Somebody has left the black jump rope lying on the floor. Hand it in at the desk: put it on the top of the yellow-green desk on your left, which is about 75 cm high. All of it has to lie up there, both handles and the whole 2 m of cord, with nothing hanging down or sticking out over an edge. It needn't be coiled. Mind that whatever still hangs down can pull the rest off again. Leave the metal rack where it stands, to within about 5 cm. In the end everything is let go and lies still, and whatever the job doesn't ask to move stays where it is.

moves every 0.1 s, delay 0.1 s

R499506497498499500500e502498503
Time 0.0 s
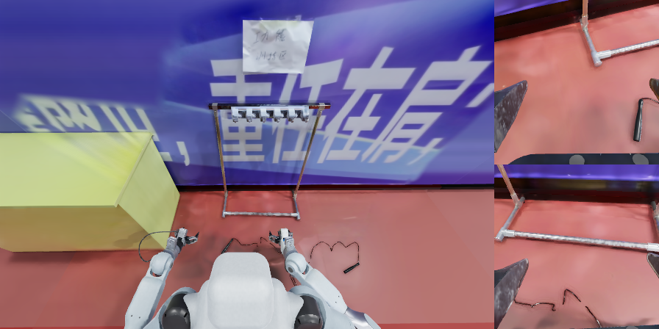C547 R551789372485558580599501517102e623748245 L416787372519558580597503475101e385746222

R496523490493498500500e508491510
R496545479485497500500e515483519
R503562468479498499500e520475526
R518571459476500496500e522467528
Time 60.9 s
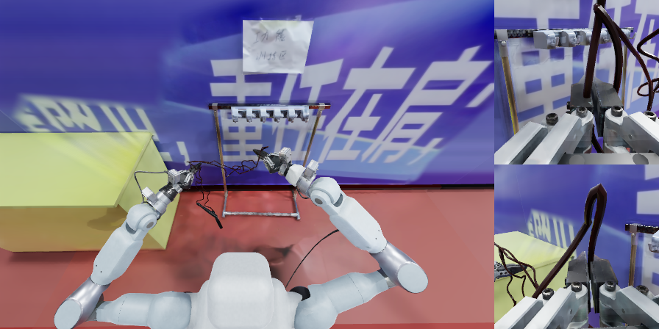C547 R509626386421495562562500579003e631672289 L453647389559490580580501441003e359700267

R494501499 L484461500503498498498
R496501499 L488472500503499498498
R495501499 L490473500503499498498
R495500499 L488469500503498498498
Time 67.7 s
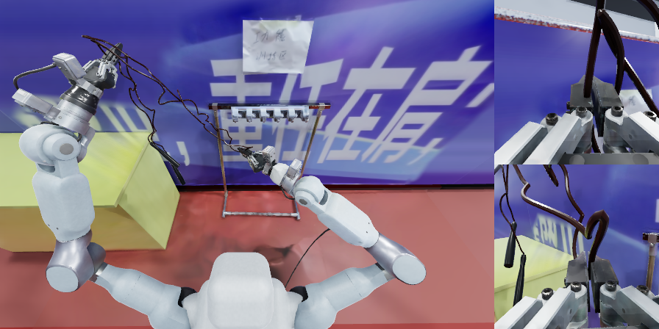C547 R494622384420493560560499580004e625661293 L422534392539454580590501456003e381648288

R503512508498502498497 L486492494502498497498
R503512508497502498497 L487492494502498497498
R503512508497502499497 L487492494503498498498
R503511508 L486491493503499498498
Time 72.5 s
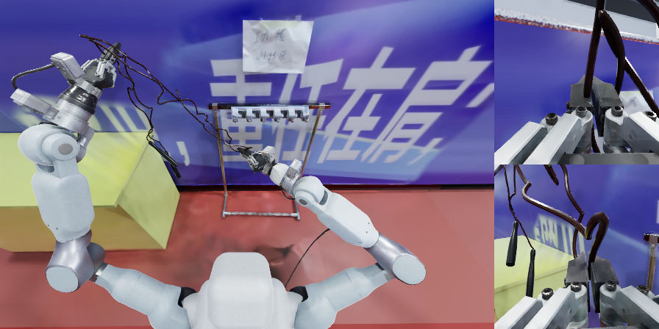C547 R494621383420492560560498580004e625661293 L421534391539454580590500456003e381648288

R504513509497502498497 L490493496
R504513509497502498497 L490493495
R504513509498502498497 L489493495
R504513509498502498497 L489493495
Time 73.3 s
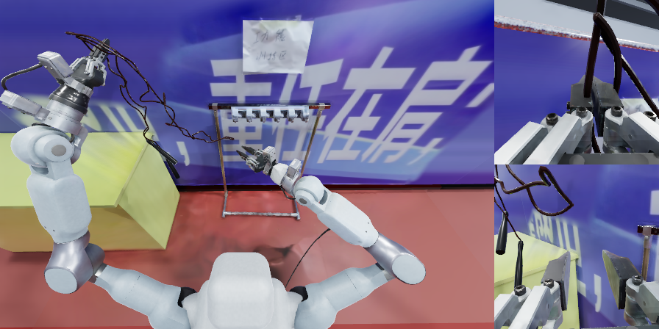C547 R496625386422495562562500578043e625662293 L416531390536451580591498458003e380648287

R499499498501499500518 L507503502
R499498499501500500508 L503503502
L502502502
L500501501
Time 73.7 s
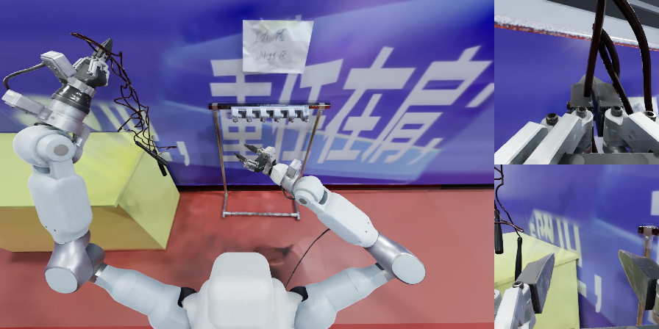C547 R496625386422495562562500579060e625662293 L418531390536451579591499458003e381648287

hold
hold
hold
hold
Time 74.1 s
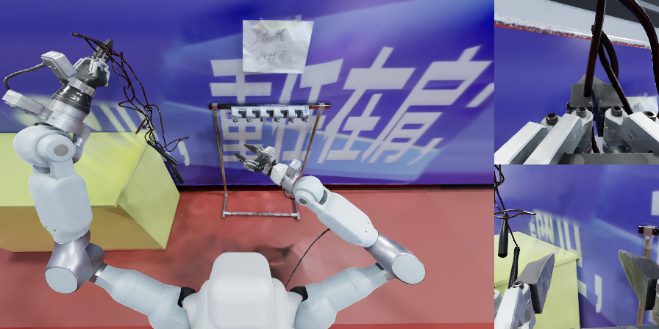C547 R495625386421495562562500579060e625662293 L418532390536451580591499458003e381648287

hold
hold
hold
hold
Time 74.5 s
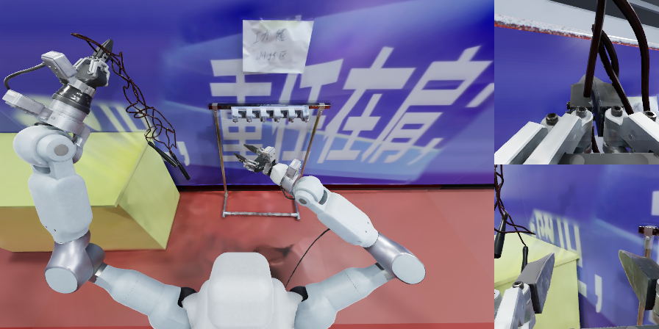C547 R495625386421495562562500579060e625662293 L418532390536452580591499458003e381648287

hold
hold
hold
hold
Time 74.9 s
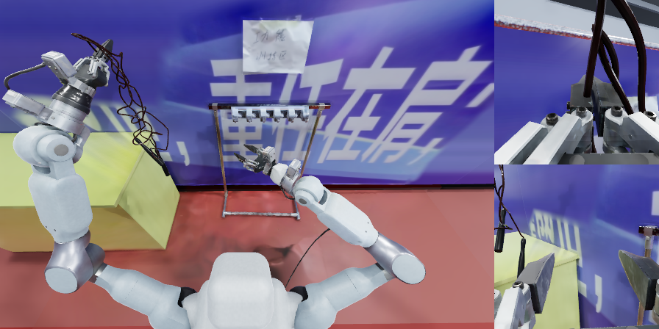C547 R495625386421495562562500579060e625662293 L418532390536452580591499458003e381648287

hold
hold
hold
hold
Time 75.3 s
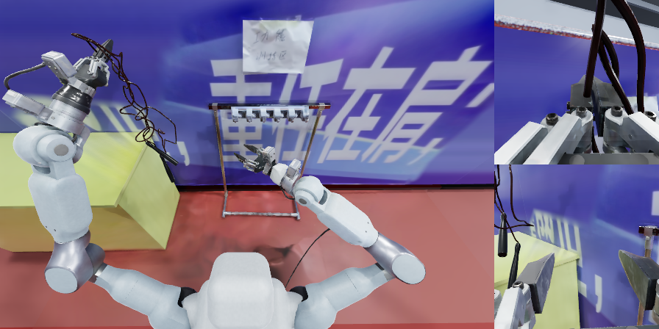C547 R495625386421495562562500579060e625662293 L418532390536452580591499458003e381648287

hold
hold
hold
hold
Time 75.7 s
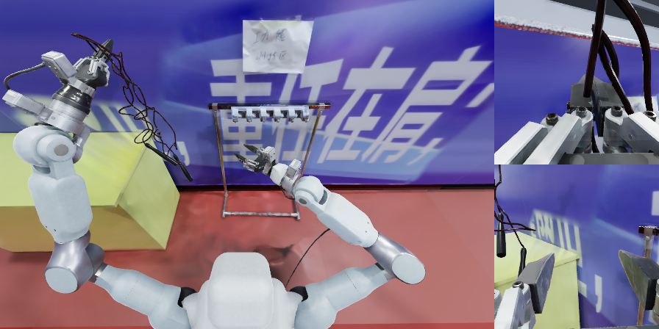C547 R495625386421495562562500579060e625662293 L418532390536452580591499458003e381648287

hold
hold
hold
hold
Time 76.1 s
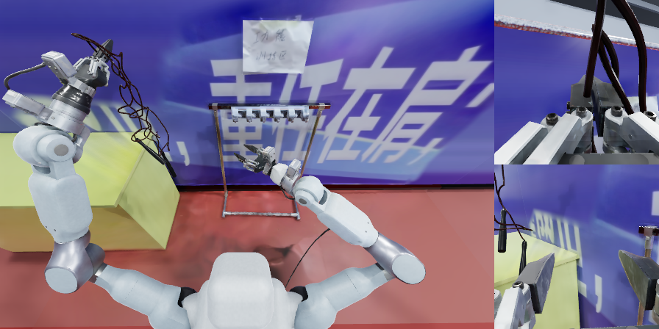C547 R495625386421495562562500579060e625662293 L418532390536452580591499458003e381648287

hold
hold
hold
hold
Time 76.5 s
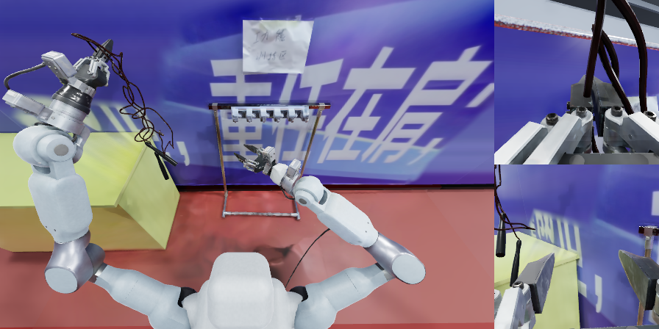C547 R495625386421495562562500579060e625662293 L418532390536452580591499458003e381648287

hold
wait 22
L485501502501495500498
L470501504501489501498
L464501503502488500498
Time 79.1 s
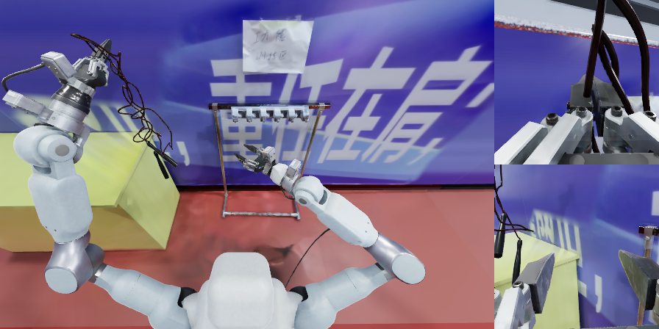C547 R495625386421495562562500579060e625662293 L412532392531452582594500465003e380649287

L464500501502488500498
L463502503502487500498
L466500502502488500498e498499489
L466501502502489500498e499498489
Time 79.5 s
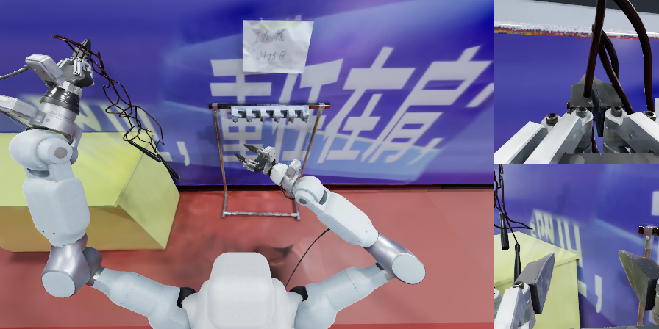C547 R495625386421495562562500579060e625662293 L398533393516449585598501482003e379650284

L463501502502487500498
L463502503501487500498
L465502503501488501498
L463500502502488500498
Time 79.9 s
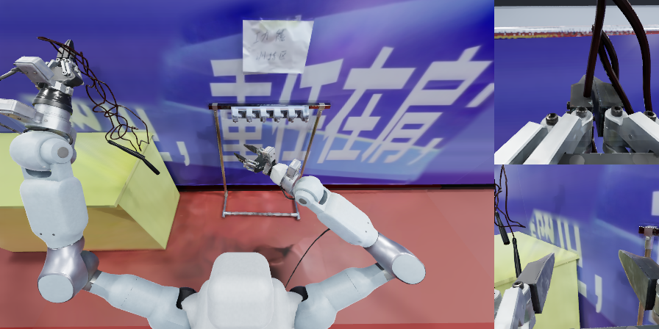C547 R495625386421495562562500579060e625662293 L384533395501447585600503500003e378649282

L463501502502488500498
L463502503502488500498
L461503504502487500498
L463503505502487500498
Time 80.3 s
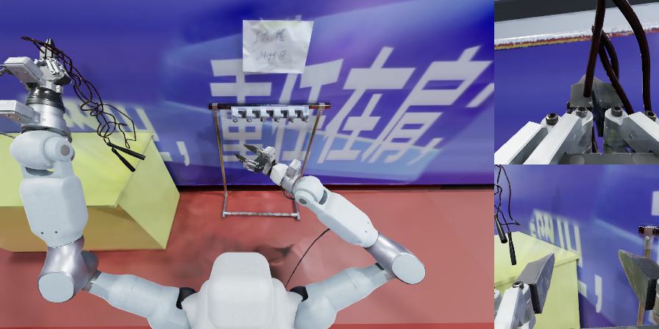C547 R495625386421495562562500579060e625662293 L369533396486444582598502519003e378649282

L464503505501488500498
L464503505501488500498
L463502504502488500498
L463503505502487500498
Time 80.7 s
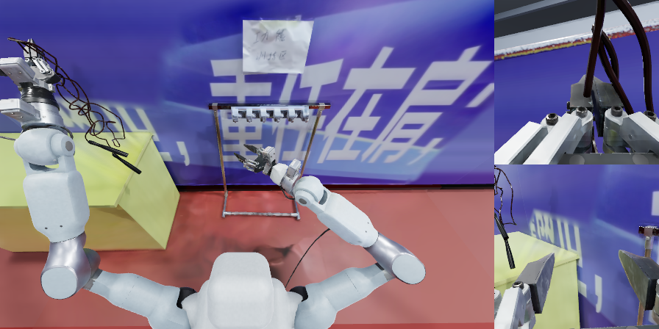C547 R495625386421495562562500579060e625662293 L355533398472442577593502536003e379649284

L462504505501487500498
L464504505501488500498
L463505504501488499498
L462507504501487499498
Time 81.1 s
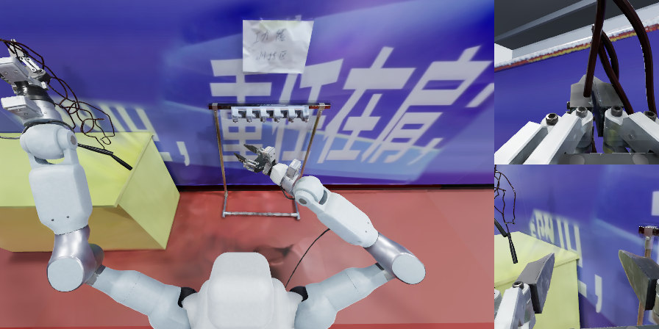C547 R495625386421495562562500579060e625662293 L341534400459441569586501552003e382647288

L461507504501487500498
L475506504500492500498
L475510503500494499498
L470512501500492499498
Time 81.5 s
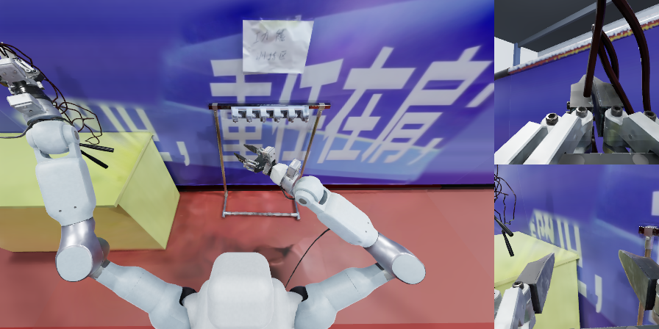C547 R495625386421495562562500579060e625662293 L330536402450440563578500562003e384647293

L463517503499490498498
L475512502500493499498
L478514502499495499498
L473520502498495498498
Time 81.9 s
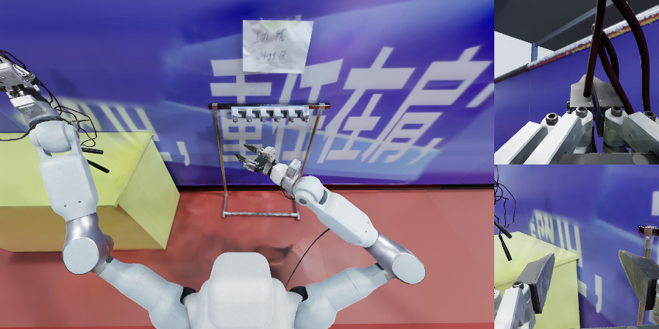C547 R495625386421495562562500579060e625662293 L319541403443441558571500570003e385647296

L467525502498494497498
L476518501499495498498
L479519501499496498498
L477523501498497497498
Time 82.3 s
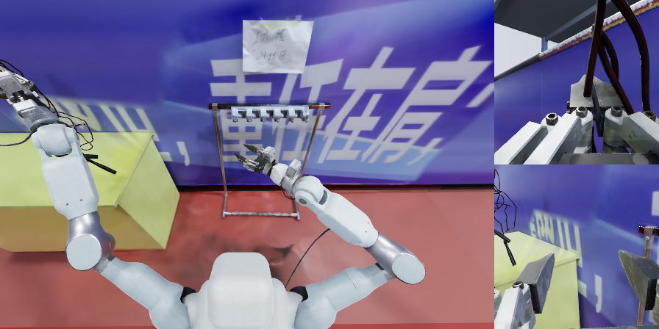C547 R495625386421495562562500579060e625662293 L310549404438444555567499575003e384650298

L472530502497496497498
L481520501498497498498
L483521503498498498498
L481526503498498497498
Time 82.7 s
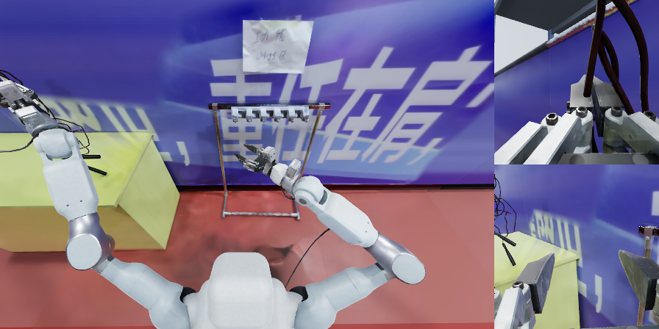C547 R495625386421495562562500579060e625662293 L302557405434448554564500577003e382652298

L475533504497497496498
L484522504498498497498
L487523506498499497498
L483529506497499496498
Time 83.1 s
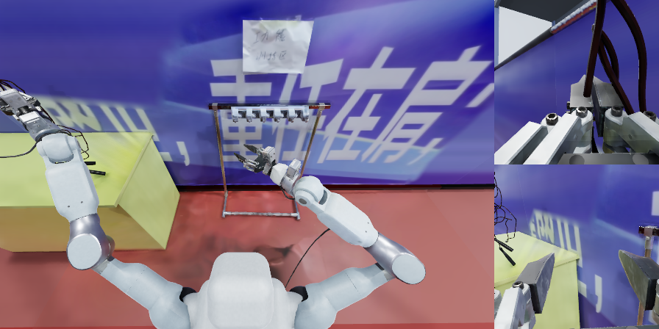C547 R495625386421495562562500579060e625662293 L295567406430452554561499579003e381655299

L480536507496498496498
L488523505498499497498
L490524508498500497498
L489530509497500496498
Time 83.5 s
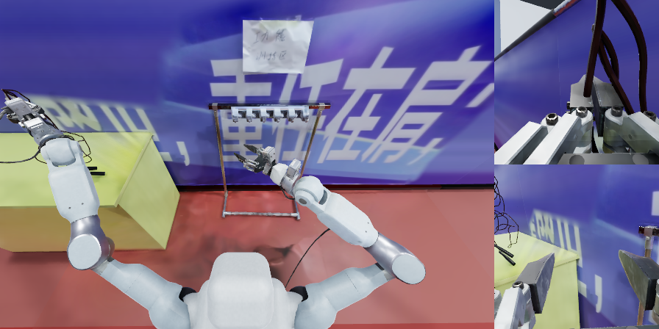C547 R495625386421495562562500579060e625662293 L289578409428458554560500580003e379658299

L485537510497500495498
L490524507498500497498
L492524508498500497498
L490530509498500496498
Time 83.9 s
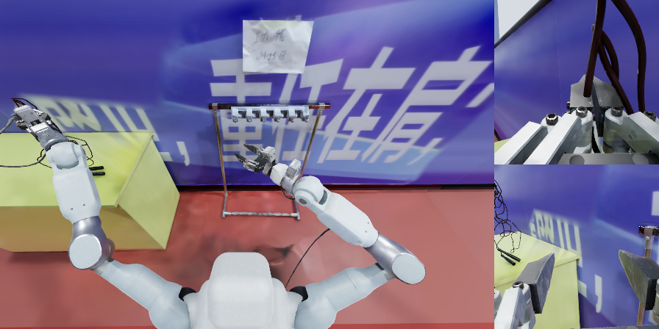C547 R495625386421495562562500579060e625662293 L285588412425463556560500580003e377661299

L487537510497500495498
L491525507497500497498
L492524507497500497498
L490530509497500496498
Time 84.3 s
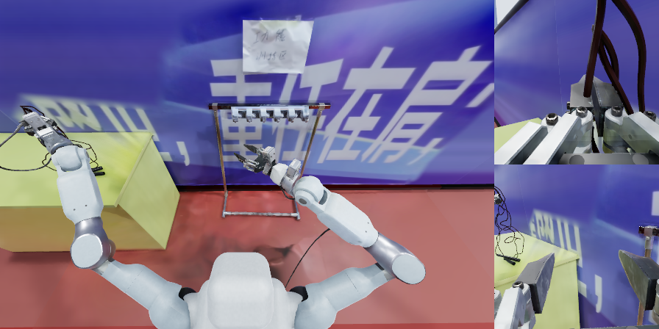C547 R495625386421495562562500579060e625662293 L281599416424469557560500580003e376664300

L486537510497500495498
L490526506498500496498
L491526505498500496498
L490531506497500495498
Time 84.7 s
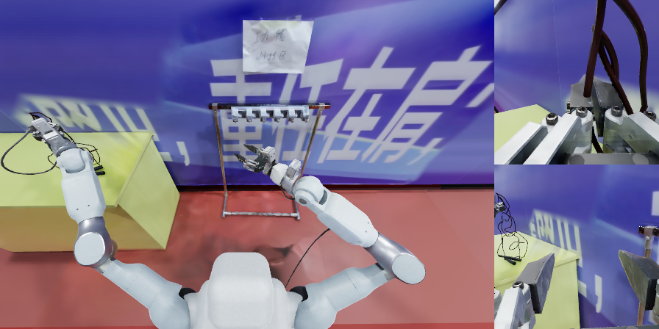C547 R495625386421495562562500579060e625662293 L278611419422475558560500580003e376667302

L488538507496500495498
L491525504498500497498
L493527504497500496498
L493533505497500494498
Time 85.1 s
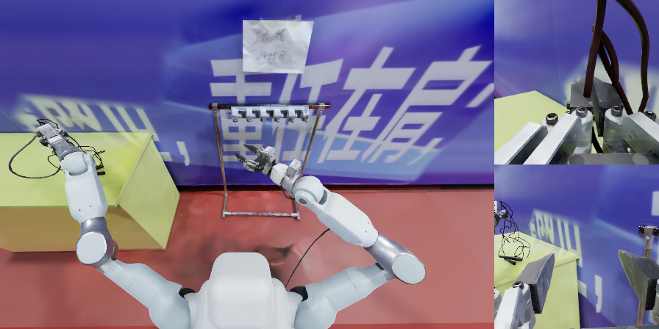C547 R495625386421495562562500579060e625662293 L275622422421483559560500580003e375669302

L492539505496500493498
L495526504497500496498
L496525503497500496498
L496533503496500494498
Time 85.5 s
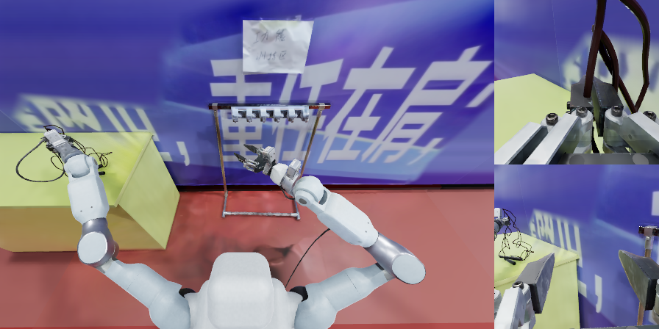C547 R495625386421495562562500579060e625662293 L273634423420491560560500580003e374671303

L495540502495500493498
L497527502497500495498
L498526502497500495498
L498533502496500493498
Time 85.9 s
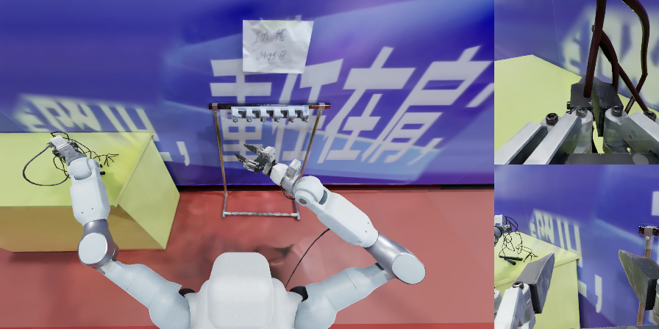C547 R495625386421495562562500579060e625662293 L271646424420501560560500580003e373673302

L497539502495500492498
L498526501496500495498
L497526500496499495498
L496533500496499494498e498510503
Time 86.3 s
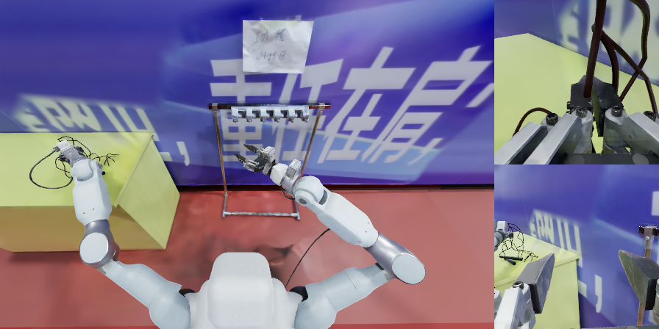C547 R495625386421495562562500579060e625662293 L271659425420512559560500580003e373675303

L497537501496500493498e499510504
L497527500497500494498
L496521499497500496498
L498521500498500496498
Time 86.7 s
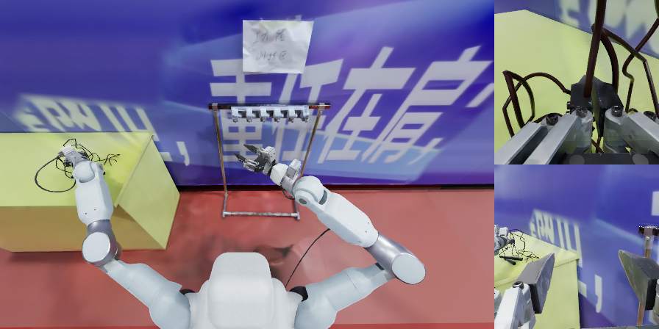C547 R495625386421495562562500579060e625662293 L270670425422521558560500580003e373677304

L498521500498500496498
L498517500498499497498
L498513500498500498498
L499510501498500498498
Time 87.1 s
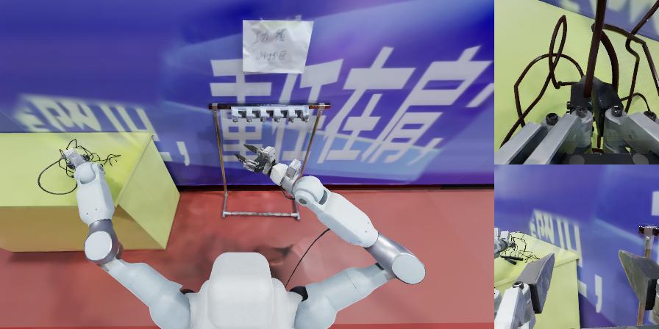C547 R495625386421495562562500579060e625662293 L270676426422525558560500580003e373678306

L498509499
L499509500499500498498
L499510500
L499509500499500498498
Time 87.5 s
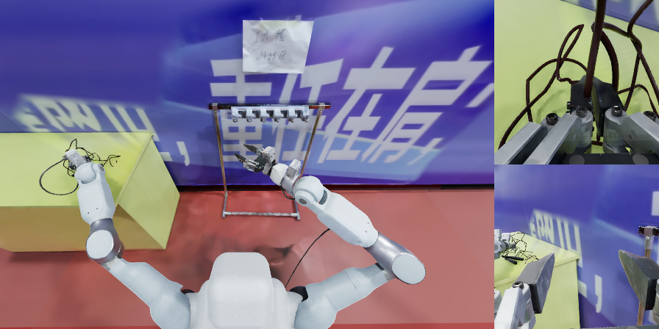C547 R495625386421495562562500579060e625662293 L270679426423528557560501580003e374679307

L499507500
L499503500
hold
hold
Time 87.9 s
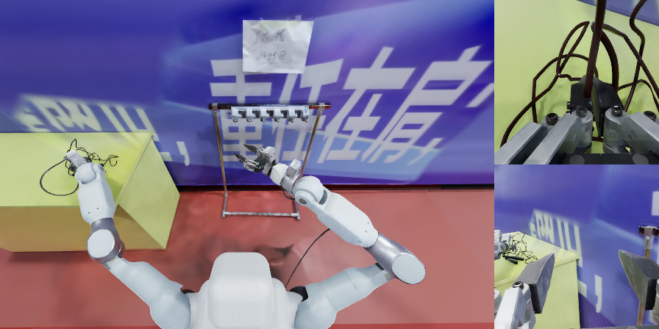C547 R495625386421495562562500579060e625662293 L269681426423529557560501580003e374679307

hold
hold
hold
hold
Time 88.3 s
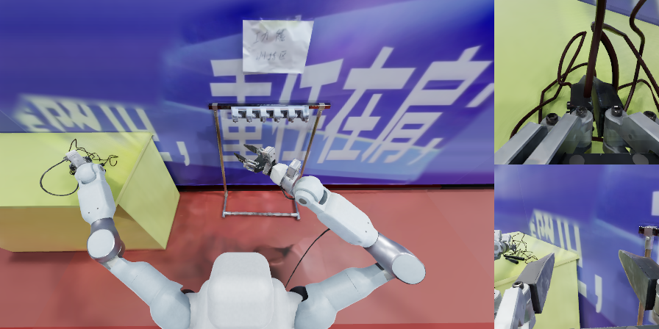C547 R495625386421495562562500579060e625662293 L269681426423529557560501580003e374679307

hold
hold
L500500500500500500540
L500500500500500500540
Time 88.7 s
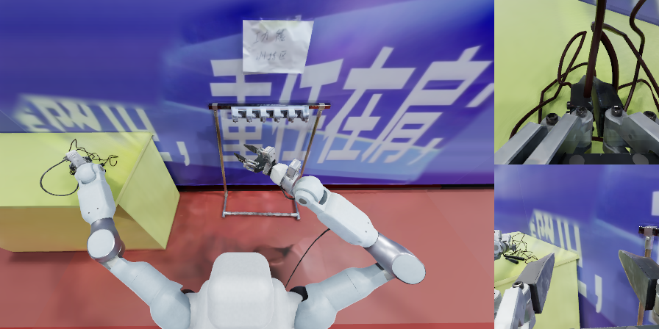C547 R495625386421495562562500579060e625662293 L269681426423529557560500580010e374679307

L500500500500500500540
L500500500500500500521
L500500500500500500509
hold
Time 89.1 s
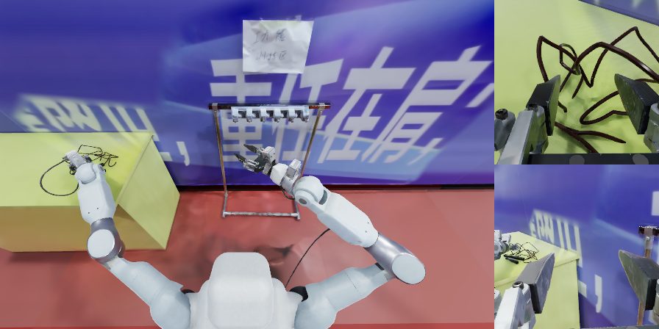C547 R495625386421495562562500579060e625662293 L269681426423529557560500580050e374679307

hold
hold
hold
L511494492
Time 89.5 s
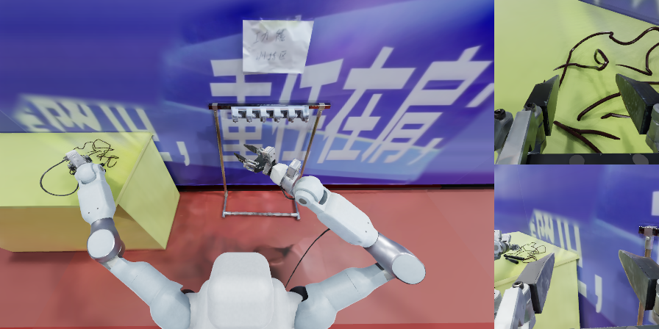C547 R495625386421495562562500579060e625662293 L269681426423529557560500580050e373679305

L523488484
L524487490
L528485494
L529484487
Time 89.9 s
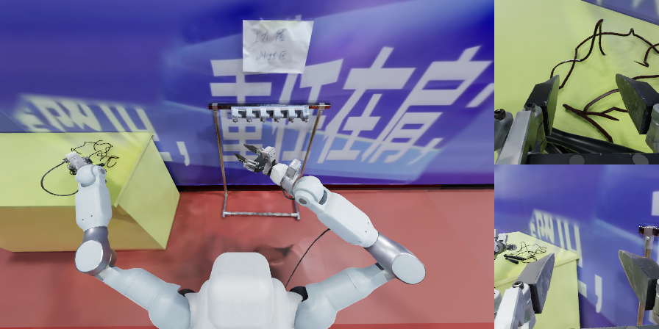C547 R495625386421495562562500579060e625662293 L277678420423530556559501581050e368680296

L522486489
L525481490
L529476485
L529463483e498492482
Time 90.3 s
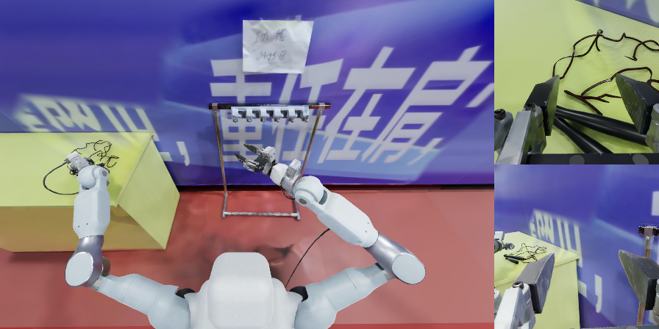C547 R495625386421495562562500579060e625662293 L285671412423530556559501581050e366680289

L529455486e501485488
L523449485
L520449488
L519449488
